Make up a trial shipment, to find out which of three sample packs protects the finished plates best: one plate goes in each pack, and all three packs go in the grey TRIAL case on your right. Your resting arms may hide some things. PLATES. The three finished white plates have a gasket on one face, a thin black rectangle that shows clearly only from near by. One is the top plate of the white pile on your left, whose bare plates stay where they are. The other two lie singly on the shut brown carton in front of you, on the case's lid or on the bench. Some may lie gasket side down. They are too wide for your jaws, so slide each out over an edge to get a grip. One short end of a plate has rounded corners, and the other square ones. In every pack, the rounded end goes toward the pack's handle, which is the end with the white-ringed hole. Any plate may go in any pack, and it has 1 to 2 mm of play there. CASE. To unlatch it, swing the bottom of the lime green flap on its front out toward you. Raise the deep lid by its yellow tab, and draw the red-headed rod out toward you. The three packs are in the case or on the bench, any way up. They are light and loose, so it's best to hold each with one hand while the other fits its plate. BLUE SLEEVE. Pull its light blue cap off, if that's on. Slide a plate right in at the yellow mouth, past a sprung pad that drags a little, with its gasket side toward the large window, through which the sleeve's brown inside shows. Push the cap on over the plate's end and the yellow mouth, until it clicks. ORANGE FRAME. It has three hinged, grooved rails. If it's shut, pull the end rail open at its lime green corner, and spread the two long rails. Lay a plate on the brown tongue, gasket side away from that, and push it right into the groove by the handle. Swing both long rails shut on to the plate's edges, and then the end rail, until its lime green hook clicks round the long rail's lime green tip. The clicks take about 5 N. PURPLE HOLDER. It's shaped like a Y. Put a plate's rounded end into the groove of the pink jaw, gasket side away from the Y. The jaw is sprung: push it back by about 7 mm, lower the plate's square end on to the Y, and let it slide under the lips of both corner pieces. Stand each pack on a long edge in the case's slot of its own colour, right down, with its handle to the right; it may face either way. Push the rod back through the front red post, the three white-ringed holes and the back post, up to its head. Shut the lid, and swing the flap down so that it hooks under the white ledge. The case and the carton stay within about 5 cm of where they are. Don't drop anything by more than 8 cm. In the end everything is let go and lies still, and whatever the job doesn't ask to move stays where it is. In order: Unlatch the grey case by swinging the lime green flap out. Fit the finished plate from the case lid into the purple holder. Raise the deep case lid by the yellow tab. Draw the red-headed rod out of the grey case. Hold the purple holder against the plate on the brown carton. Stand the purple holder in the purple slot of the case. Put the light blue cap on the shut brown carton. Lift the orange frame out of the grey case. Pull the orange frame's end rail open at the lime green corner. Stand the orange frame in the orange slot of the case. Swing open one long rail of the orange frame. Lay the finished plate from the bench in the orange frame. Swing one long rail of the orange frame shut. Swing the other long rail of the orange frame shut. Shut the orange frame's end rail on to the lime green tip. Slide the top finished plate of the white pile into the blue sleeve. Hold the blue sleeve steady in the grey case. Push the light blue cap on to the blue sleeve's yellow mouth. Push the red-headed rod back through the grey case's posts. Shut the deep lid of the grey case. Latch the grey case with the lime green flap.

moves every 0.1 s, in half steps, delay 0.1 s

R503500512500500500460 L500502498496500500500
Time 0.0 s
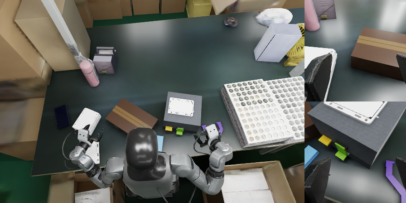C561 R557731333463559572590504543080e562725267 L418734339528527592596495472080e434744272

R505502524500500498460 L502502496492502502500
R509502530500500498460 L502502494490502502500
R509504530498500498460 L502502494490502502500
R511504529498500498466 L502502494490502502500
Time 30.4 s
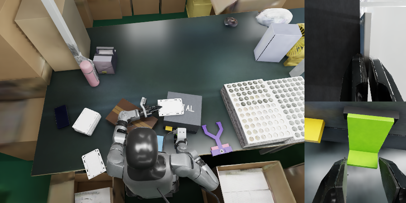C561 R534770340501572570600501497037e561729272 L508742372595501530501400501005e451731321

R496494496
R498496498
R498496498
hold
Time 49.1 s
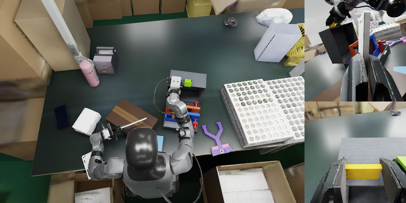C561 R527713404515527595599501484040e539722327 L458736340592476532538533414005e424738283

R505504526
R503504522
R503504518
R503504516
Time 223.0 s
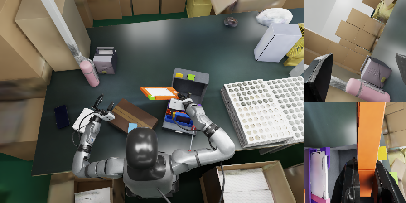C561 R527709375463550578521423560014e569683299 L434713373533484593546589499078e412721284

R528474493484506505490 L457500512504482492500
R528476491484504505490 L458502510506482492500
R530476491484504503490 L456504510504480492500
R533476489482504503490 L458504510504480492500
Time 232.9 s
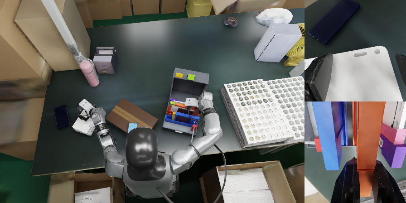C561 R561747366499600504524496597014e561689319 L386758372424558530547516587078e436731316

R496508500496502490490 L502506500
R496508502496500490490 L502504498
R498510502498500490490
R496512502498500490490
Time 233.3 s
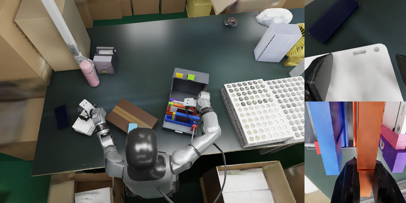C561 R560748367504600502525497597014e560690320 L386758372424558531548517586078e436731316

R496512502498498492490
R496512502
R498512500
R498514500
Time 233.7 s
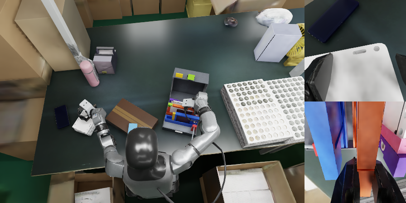C561 R559750367507600502525497597014e559690321 L386758372425558531548517586078e436731316

R498516500
R498512500
R498512500
R498514500
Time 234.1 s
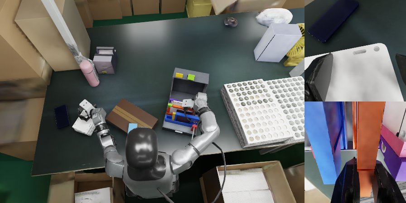C561 R559751367507600502524496597014e559691321 L386758372424558531548517586078e436731316

R498514500
R500514500
R500512500
R500512502
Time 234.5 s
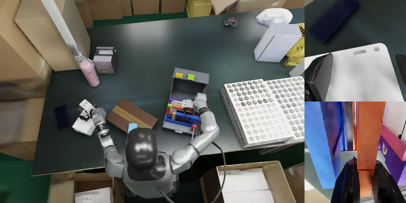C561 R559753367508600502524497597014e559692322 L386758372424558531548517586078e436731316

R500512500
R500512500
R500512500
R500510500
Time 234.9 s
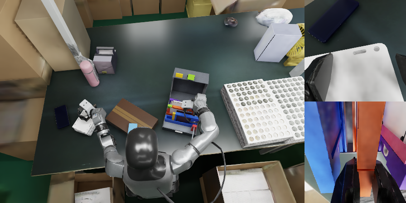C561 R559754367508600502524497597014e559692322 L386758372424558531548517586078e436731316

R500506500
R500504500
R500504500
R500504500
hold
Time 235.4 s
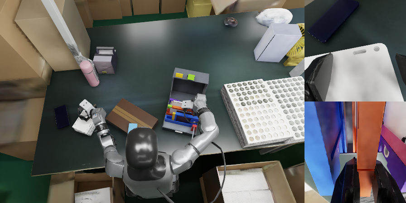C561 R559754367508600502524497597014e558693322 L386758372424558531548517586078e436731316

hold
R498504500
R498502500500500500515 L498500496
R500502500500500500515 L496500492
R500490498498502500512 L495500488
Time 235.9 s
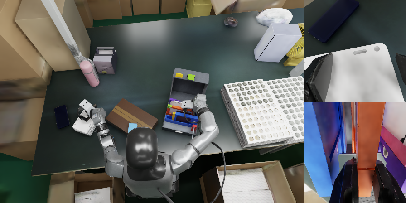C561 R559755367508600502524496597021e558692322 L386758372424558531548517586078e436731315

R500476496 L495500488
R500464498 L493498488
R502462498 L493498488
R504462498 L491500486
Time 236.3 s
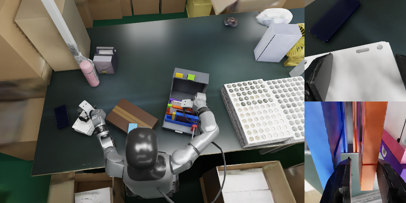C561 R558751367507600501524497597028e558691322 L386758370425558531548517586078e436733314

R504462496 L489500483
R504462496 L489500481
R502464496 L489500483
R504476498 L491500488
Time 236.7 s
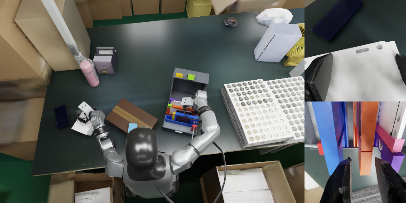C561 R558745367506600501524497597028e559688321 L385758368425558531549517586078e436734312

R506476492500500500509 L491500488
R511476486502500502509 L491500486
R511472484502500502505 L491500484
R505474486502500504500 L489500483
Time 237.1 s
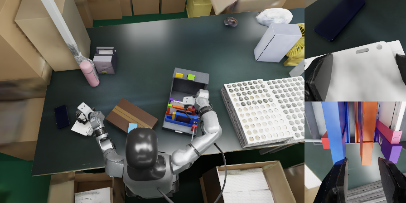C561 R559742365506600502525497597036e560687319 L384758367425558531548516586078e435734311

R497480486 L489500483
R495486484 L491500484
R491490484502498504500 L491500486
R491492486 L491500488
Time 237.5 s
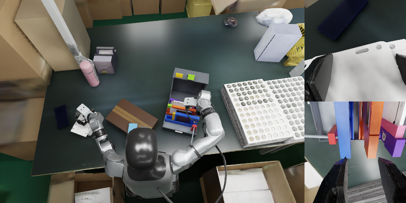C561 R559739362505600502524497597036e562685316 L384758365425558531548517586078e435735310

R491492488 L492502490
R490492490 L492500490
R492492490502500504500 L491500488
R496494494 L492502490
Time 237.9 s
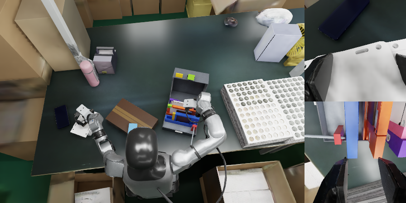C561 R558739360504600502523497597036e563684314 L383758364425558531548516586078e434736309

R496498496 L492502490
R498502496 L492500492
R498504494 L492502490
R498506494498502502500e498492500 L492502490
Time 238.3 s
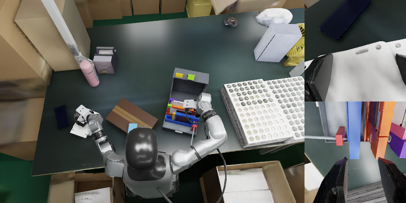C561 R558739359502600503523496597036e564684313 L383758363425558531548516586078e434736308

R500508492e498492500 L490500490
R502510490 L492500490
R502512490 L490500490
R500510492496502500500 L492502490
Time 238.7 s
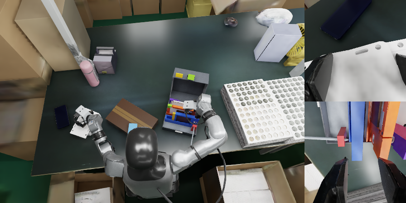C561 R557740358502600503523497597036e564683313 L383758362425558531548517586078e434736308

R500510492 L492502490
R500510492 L491502488
R500506494 L492502490
R500504494 L492502492
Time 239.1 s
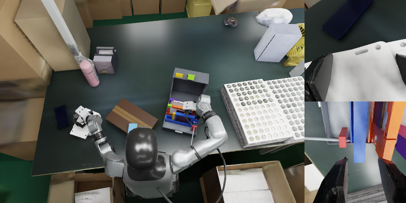C561 R557741358502600502523498597036e564683313 L382758362425558531548516586078e434737307

R502502496 L494502494
R502502496 L494502494
R502502496 L494502494
R502502496 L494502494
L494502496
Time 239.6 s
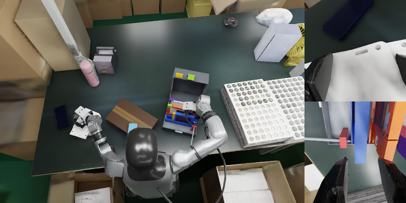C561 R557742357502600501524498597036e564683312 L382758361425558531548516586078e434737307

L496502496
L498502498
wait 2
R500504500 L500490500
R500510500 L502478502
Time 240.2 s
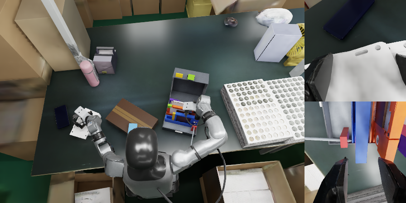C561 R557742357502600501524499597036e564683312 L381758361424558531548516586078e433737307

R500514502 L502466504
R498512502 L504462508
R498518502 L498464502502504508460
R498526504 L494470494497508516460
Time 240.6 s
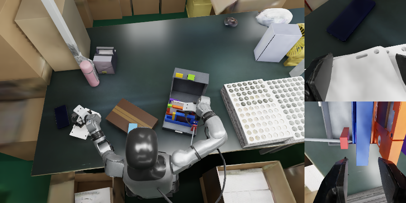C561 R558744357502600501525499597036e564684313 L381754361424558530548518586071e433736308

R498530504 L490466490495512526465
R498526504 L494466490495516528484
R498524504 L492464490495516528494
R498516502 L494472494499510520500
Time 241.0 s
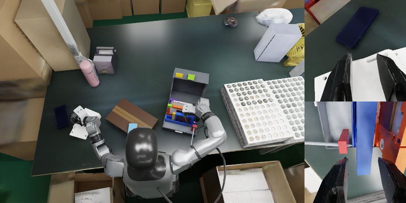C561 R558749357502600501525499597036e564686314 L379750358419549533550528582029e431737303

R498514502500500502492 L496474494499510518500
R498516502500500500492 L494472490497510520500
R500520502502500500495 L491466486497512526500
R498514502 L492474490499510520500
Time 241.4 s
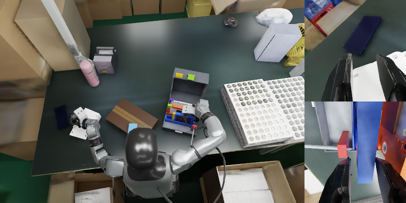C561 R558752357502600500525499597029e564687314 L378747355416541537552536578029e428738298

R498510500 L495474488499510520500
R498510500 L493470486499508522500
R498512500 L489466479499510526500
R498510500 L491470486501508522500
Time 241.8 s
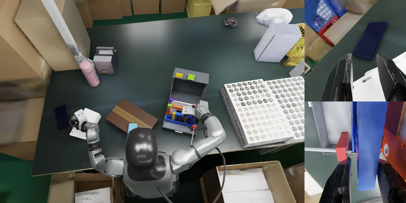C561 R558754357502600501525498597029e564688315 L377744352414532540551545573029e426738292

R496506502 L491470484501508520500
L489470481503508522500
L487468475501508524500
L487468477503508522500
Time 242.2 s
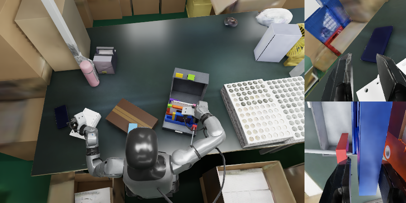C561 R557755357502600501525498597029e564688315 L375741348413522545549552569029e423737285

R500502502500500500472 L489468477503508522500
R500502502500500500472 L487468473503506524500
R500500500500500500485 L485466471503506526500
R500500500500500500484 L485464473503506526500
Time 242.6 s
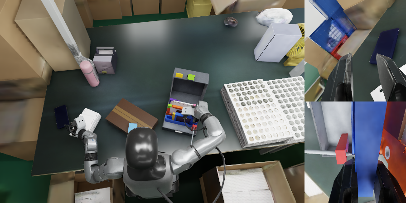C561 R557755357502600501525498597017e563688315 L374739344414513550547559565029e422735277

R500500500500500500484 L485466471505506526500
L485468467503506526500
L486468465503506526500
L487470469503504524500e508494464
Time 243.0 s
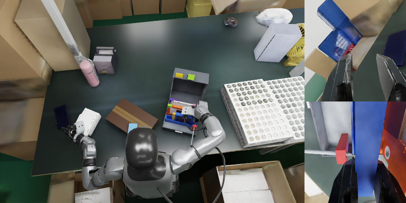C561 R557755357502600501525498597017e563688315 L373736338416501554541567562029e422733269

L489474469503506526500e510496464
L492480466501506528500
L490486461497506530500
L491486470499504524500
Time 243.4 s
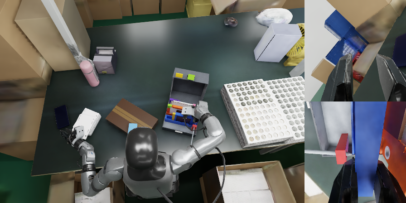C561 R557755357502600501525498597017e563688315 L372735334419492558536572559029e423732263

L493492470497506524500
L497500468495508524500
L500508466491510528500
L499506476493506520500
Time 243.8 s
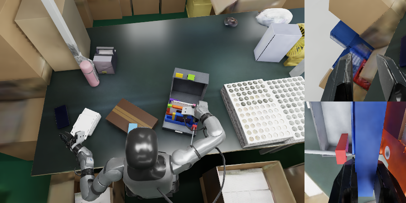C561 R557755357502600501525498597017e563688315 L372736330424484563529578555029e424730259

L501508480493508520500
L503514478489508520500
L505520476485512521500
L503514482489508516500
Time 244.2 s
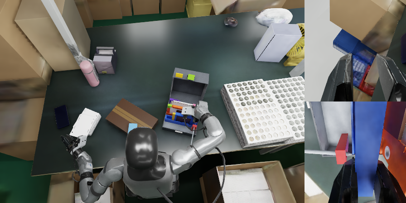C561 R557755357502600501525498597017e563688315 L374738327431480569524584549029e424729257

L505514486489510516500
L505518488487510517500
L507524488483514519500
L503520488487510515500
